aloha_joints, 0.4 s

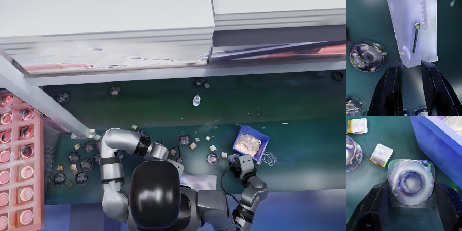R joints 24 -18 -39 -26 1 38 58, 159 -301 15, 69 17 -71, 24 -97 0, 48. L joints -113 26 -93 -29 -100 72 1, 134 23 62, -10 3 -99, -93 35 11, 19. Camera 6 -29 1000, 36 -1 -93, -4 -100 0
[-1.969, 0.450, -1.631, -0.500, -1.744, 1.252, 0.014, 0.24, 0.425, -0.313, -0.680, -0.462, 0.018, 0.659, 1.013, 0.61]

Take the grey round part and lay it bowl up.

[-1.915, 0.640, -1.591, -0.636, -1.646, 1.176, 0.018, 0.25, 0.484, -0.338, -0.775, -0.756, 0.118, 0.958, 1.098, 0.53]
